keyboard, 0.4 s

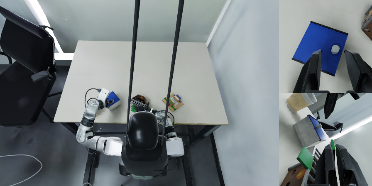R -10 915 441, -94 -5 35, 21 -88 43, 4. L -173 903 488, 36 70 62, 86 -1 -50, 31. Camera 1019, 1 86 51, 100 -2 0

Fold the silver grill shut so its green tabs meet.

R> a2 f10 s4 i8 l4 z13 L> x1
